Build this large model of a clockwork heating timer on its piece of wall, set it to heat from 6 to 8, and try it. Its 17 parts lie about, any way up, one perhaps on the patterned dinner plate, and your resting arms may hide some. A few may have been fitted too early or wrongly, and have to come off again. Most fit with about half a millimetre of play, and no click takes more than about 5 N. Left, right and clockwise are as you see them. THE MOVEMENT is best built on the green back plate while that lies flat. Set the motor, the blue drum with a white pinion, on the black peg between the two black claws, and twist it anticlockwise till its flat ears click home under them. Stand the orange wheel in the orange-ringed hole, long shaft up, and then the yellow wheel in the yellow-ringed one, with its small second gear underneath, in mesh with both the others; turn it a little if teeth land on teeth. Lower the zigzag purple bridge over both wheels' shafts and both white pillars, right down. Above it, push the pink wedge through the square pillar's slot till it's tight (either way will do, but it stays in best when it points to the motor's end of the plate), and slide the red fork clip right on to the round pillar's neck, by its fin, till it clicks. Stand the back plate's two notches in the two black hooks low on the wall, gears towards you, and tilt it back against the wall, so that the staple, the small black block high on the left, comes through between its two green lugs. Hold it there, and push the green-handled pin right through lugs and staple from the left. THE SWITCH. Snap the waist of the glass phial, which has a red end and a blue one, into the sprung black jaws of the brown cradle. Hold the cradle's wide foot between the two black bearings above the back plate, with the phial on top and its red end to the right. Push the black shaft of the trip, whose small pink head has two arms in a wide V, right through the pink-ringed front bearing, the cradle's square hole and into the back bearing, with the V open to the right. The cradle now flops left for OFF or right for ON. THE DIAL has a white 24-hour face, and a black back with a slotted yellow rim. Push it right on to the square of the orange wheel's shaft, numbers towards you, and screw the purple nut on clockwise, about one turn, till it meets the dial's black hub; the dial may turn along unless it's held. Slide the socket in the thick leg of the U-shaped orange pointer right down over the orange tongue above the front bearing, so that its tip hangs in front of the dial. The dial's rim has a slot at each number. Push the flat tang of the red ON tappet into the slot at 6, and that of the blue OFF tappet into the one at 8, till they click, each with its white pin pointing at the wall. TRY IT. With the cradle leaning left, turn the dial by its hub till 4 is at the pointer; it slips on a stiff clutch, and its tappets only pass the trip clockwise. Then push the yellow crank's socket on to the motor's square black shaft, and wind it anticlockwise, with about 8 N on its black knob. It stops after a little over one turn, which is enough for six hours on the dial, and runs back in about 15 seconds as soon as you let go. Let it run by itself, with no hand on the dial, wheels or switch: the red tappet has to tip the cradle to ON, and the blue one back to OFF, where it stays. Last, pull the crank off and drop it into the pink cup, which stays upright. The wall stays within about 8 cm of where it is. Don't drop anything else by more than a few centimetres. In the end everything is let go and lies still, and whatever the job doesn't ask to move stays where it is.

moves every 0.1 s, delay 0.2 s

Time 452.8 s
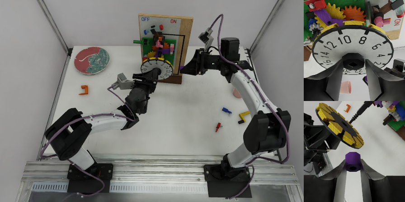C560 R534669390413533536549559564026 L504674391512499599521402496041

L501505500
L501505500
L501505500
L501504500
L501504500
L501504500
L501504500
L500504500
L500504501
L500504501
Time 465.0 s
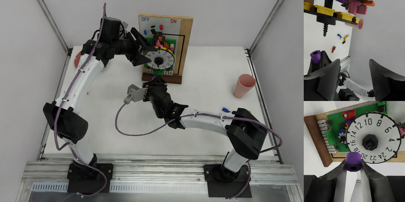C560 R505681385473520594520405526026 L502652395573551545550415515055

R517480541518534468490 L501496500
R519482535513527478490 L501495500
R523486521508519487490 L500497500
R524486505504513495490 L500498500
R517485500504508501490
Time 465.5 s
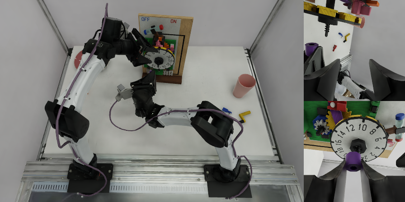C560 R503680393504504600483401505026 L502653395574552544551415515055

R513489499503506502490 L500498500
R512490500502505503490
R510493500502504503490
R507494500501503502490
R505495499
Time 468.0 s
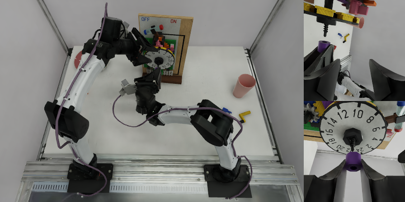C560 R508676394514500599482402503026 L502653395574551545550415514055

R501502508
R501502510
R500502511
R498501511
R496502511
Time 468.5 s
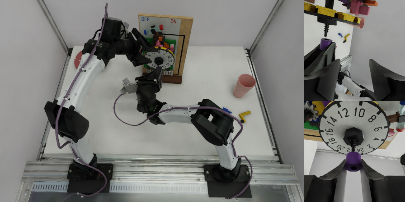C560 R509676395515500599482402503026 L502653395574551545550415514055

R495503512
R495504512
R500500500500500500490
R500500500
R500501499
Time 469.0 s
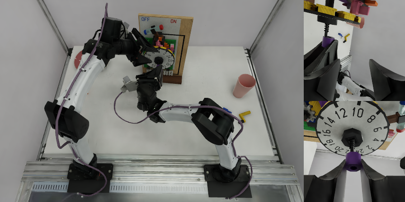C560 R510675397516500599482402503026 L502653395574551545550415514055

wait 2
R499501499
R498502497
R497503497
R495505498
R496505499
R497504500
R497504500
R497505500
R496504499
R497504500
R497504500
R497504500
R497505500
R497505500
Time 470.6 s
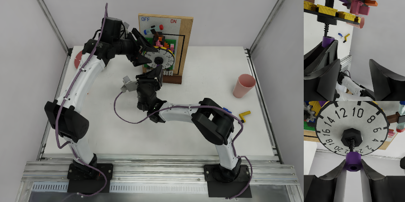C560 R510675397516500599483402503026 L502653395574551545550415514055

R497504500
R498503500
hold
hold
hold
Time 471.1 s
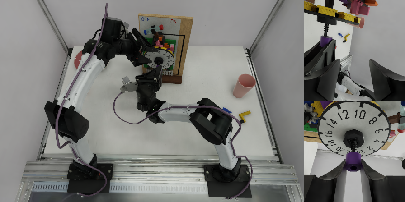C560 R509676397516500599483401503026 L502653395574551545550415514055

R498499500
R497500500
R496500500
R496501500
R497502499
R498502499
R499502500
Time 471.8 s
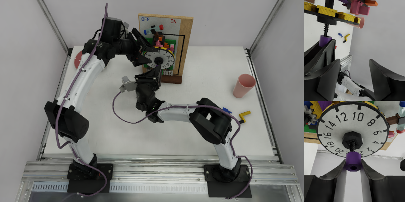C560 R508676397516499599484401502026 L502653395574551545550415514055

R499502502
R499502504
R499502505
R500502504
R501502504
R501501503
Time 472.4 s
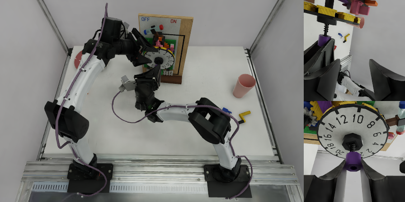C560 R508676398516499599484401502026 L502653395574551545550415514055

R501501503
R501501503
R501501503
R501501502
hold
R501501503
R501501504
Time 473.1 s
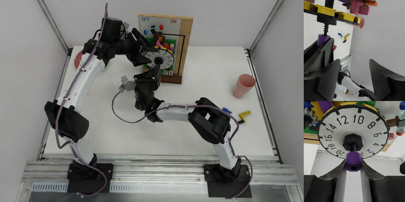C560 R507676398516500599483401503026 L502653395574551545550415514055

R501501506
R501501507
R501501508
R501501508
R501500508
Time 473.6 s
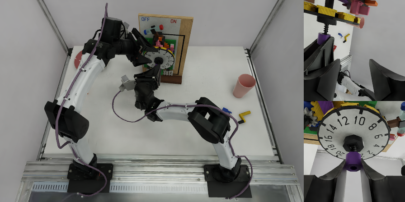C560 R508677399517500599483402503026 L502653395574551545550415514055

R501500508
R501500509
R501500510
R500500500500500500490
hold
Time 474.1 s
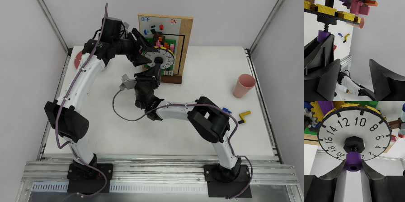C560 R508677400517500599482402503026 L502653395574551545550415514055

R500500499
hold
R501500500
R502499499
R503499499
R504499499
R504499499
R503499499
R504499500
R504498501
R504499502
R504499504
R504499505
R504499506
R504498507
R504498508
R504498508
R504499508
R504498508
R504498507
R504498507
R504498507
R504498507
R504498507
R504498505
R504499502
R503499499
R503499497
R503499497
R503499497
R503499497
R503499497
R503498498
R502498498
R502497498
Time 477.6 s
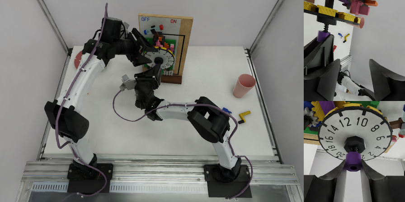C560 R508677400517500599481402504026 L502653395574551545550415514056

R502497498
R502497498
R501497499
R501498499
R501498499
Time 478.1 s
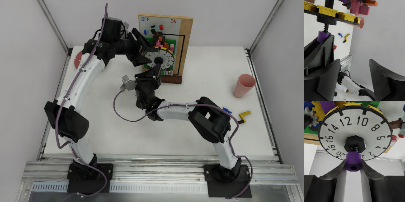C560 R508677399516500599481402504026 L502653395574551545550415514056

R500498499
R500498499
R500498499
R500498499
R500498499
R500498499
R500498499
R500498500
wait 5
R499497500
R499496501
R499496501
R499496502
R499497503501500503490
R499497504501500506490
R499498506501500509490
R500499507501499510490
R501500509501499510490
R502500510501499510490
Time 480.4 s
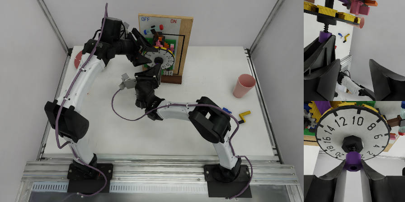C560 R508676400517500599489401502026 L502653395574551545550415514056

R502500510500499507490
R502500509500499504490
R500500500500500500490
R500500500500500500490
hold
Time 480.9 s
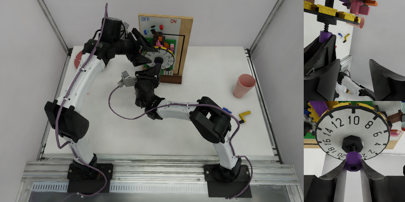C560 R508676400517500599498400501026 L502653395574551545550415514056

hold
L484510518495490503476
L468521536491480506476
L451531550487471508482
L439539560484466510500
L432547559482464511500
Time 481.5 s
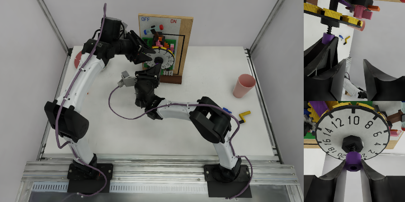C560 R508676400517500599498400501026 L498654400567554550550417522032

L430549554481464512500
L428551543481464512500
L426550537481464512500
L425557528480464513500
L425563524478464514500
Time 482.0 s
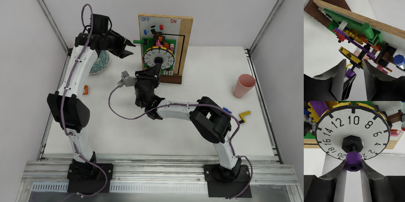C560 R508676400517500599498400501026 L474669418536571561544430556032

L425570515476465515500
L425572508475465516500
L424571498475466518500
L423568492476466519500
L423563485476467520500
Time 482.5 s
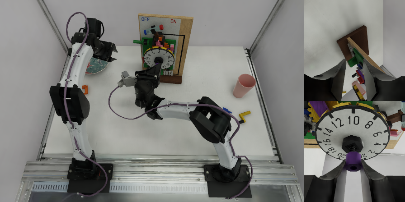C560 R508676400517500599498400501026 L450690425502587549525452584032

L422560480477468521500
L421556474476470523500
L421553470476471524500
L426549467477475523500
L430546466479478522500
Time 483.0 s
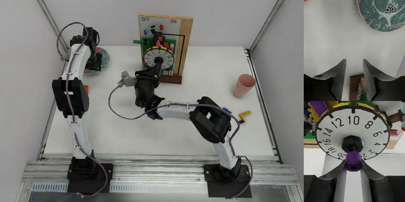C560 R508676400517500599498400501026 L429708422473593526504474597032

L441544471484484517500
L450545476487489513500
L465538480489494509500
L476527488492496507500
L484517491493498506500
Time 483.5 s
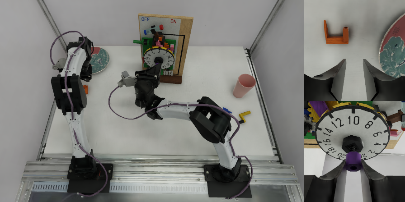C560 R508676400517500599498400501026 L410722415454589504487488598032

L487514490493498505500
L488514488492498505500
L488514487492498505500
L490513488492498504500
L492509489494499502500
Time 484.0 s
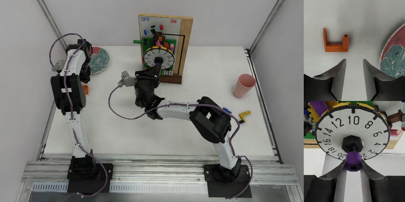C560 R508676400517500599498400501026 L408724416452588504486488598032

L494504491496499501500
L496499495
L499498497
L501498498
L502498499
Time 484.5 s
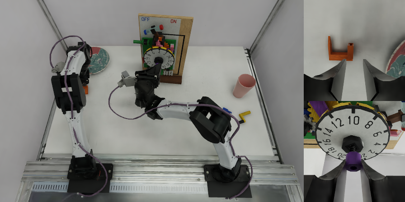C560 R508676400517500599498400501026 L405727413449586499485492599032

L502498500
L502497501
L502496502
L502497502
L502497502
L502497502
L501497501
L501497501
L501497501
L501497501
L501497500
L501497501
R500501500501500508490 L501497501
R500501502502500516490 L500497501
R500502504503499523490 L500497501
R500502505503499528490 L500497501
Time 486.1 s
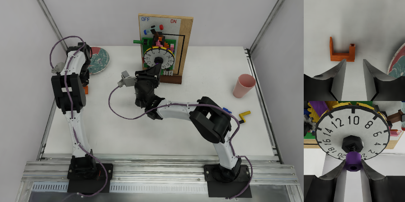C560 R508676400517500599499400500026 L405728413449586498485493599032

R499502505504499530490 L501498501
R499502505504498531490
R499502505504498532490
R498502505504498532490
R498501505504498532490
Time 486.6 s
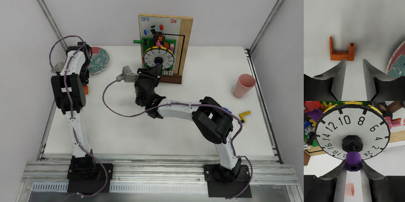C560 R509676400517501599531405496026 L405727413449586499485493599032

R498501505504498532490
R498501504504498532490
R498501504504497533490
R498501504505497533490
R498501504505497533490
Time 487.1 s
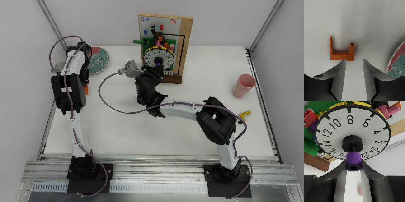C560 R509676400517502599558419492026 L405727413450586499485493599032

R498503504505497533490
R498503503505497533490
R498503503505497533490
R498502501504497532490
R498502501503498525490
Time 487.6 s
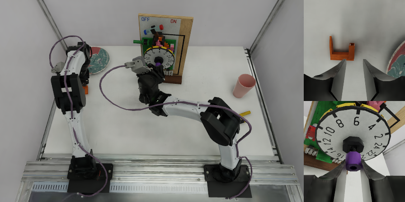C560 R509676400514503599584447489026 L405727413450586499485493599032

R498502501502498517490
R498503501502498510490
R499503501501498506490
R500500500500500500490
R500500500
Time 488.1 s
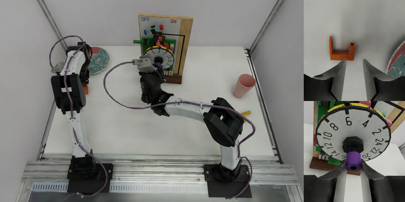C560 R508676400514503599592463489026 L405727413450586499485493599032

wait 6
R500500500501500508490
R500500500502500516490
R500500500503499524490
R500501500504499529490
R500501500504499531490
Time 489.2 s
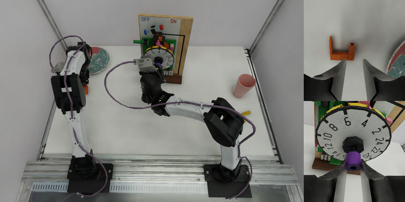C560 R508676401513503599595471488026 L405727413450586499485493599032

R499501500504499532490
R498501499504499533490
R497501498505498533490
R497500500505499533490
R497500500505499534490
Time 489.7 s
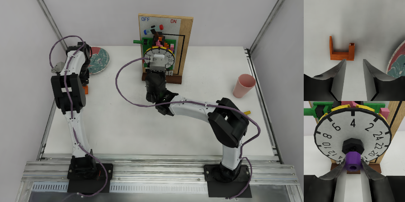C560 R509677402511503599599505489026 L405727413450586499485493599032

R497500500505499534490
R499500500505499534490
R498500499505499534490
R498500499504499535490
R498500499504499535490
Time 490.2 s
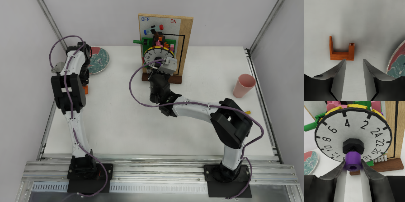C560 R509677402510502600592539490026 L405727413450586499485493599032

R499500499504499534490
R498500499505499534490
R498500498505499534490
R498500498505499534490
R498500498504499534490
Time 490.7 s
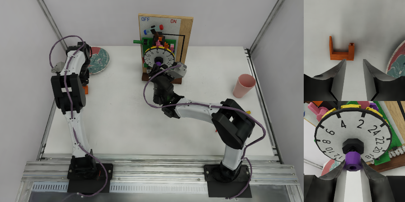C560 R509677402509501600572569493026 L405727413450586499485492599032

R498500498504499534490
R498500497504499534490
R498500497505498534490
R498501497505498533490
R497501497505499534490
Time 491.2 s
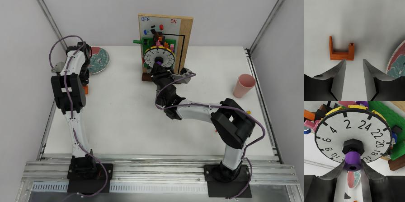C560 R509677402508499600542591497026 L405727413450586499485492599032

R497501498505499534490
R496501498505499535490
R497502498506499535490
R497502498506499536490
R497502498506499536490
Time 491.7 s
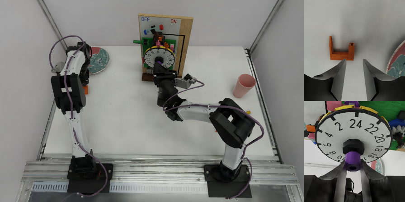C560 R509676402507498600513599501026 L405727413450586499485492599032

R497501498506499536490
R497501498506499536490
R498502498505500528490
R497502497504500520490
R498502496503500514490
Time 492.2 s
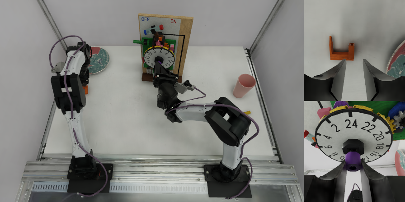C560 R508676402508497600479598505026 L405727413450586499485492599032

R497502494502500510490
R500500500500500500490
R500500500500500500490
hold
hold
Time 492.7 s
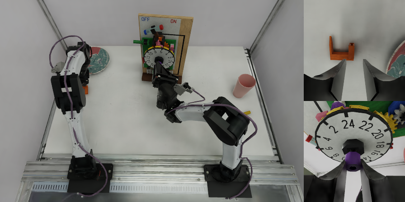C560 R509676402508496600470595506026 L405727413450586499485492599032

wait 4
R500501499500502501529
R499501498499504501529
R499501498499504501527
R498501498
R496503497
R495505497
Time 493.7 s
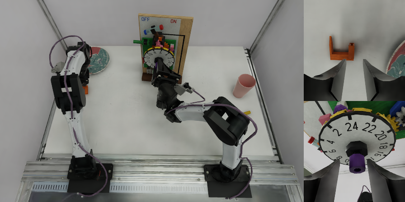C560 R510675402511496599469595507054 L405727413450586499485492599032

R495505498
R495505498
R494505498
R494506498498499498500
R495506498498498498500
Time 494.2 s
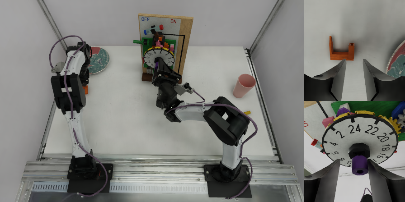C560 R511674402513496599469595508054 L405727413450586499485492599032

R497505499
R499504500
R499503500
R499502500
hold
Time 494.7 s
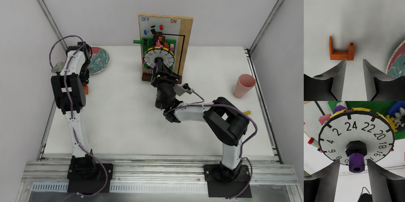C560 R509676402513497599470595506054 L405727413450586499485492599032

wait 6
R500502501498501480500
R500502501495501460500
R500501501493502442500
R500498501492502433500
R501490501493502430500
R501486501493502429500
